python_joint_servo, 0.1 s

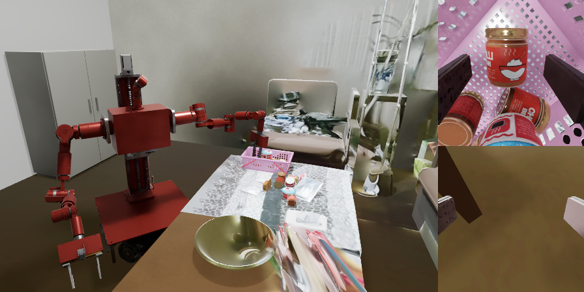R joints 113 -78 -86 -76 16 53 -8, 611 -405 -67, 74 0 -67, -1 -100 0, 94. L joints -22 -28 10 -95 -86 103 117, 150 770 79, 0 -10 -99, -100 8 0, 63. Torso joints 280. Base. Head 74 42. Camera 1666 -380 847, -82 46 -34, 49 87 0
right.servo_j([1.973, -1.358, -1.493, -1.335, 0.281, 0.929, -0.146])
right.gripper.move(0.094)
left.servo_j([-0.381, -0.484, 0.167, -1.654, -1.506, 1.799, 2.036])
left.gripper.move(0.063)
torso.move(0.280)
base.move(0.000, 0.000, 0.000)
head.move(1.285, 0.732)

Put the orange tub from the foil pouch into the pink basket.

left.servo_j([-0.380, -0.470, 0.128, -1.645, -1.511, 1.837, 2.034])
head.move(1.284, 0.732)
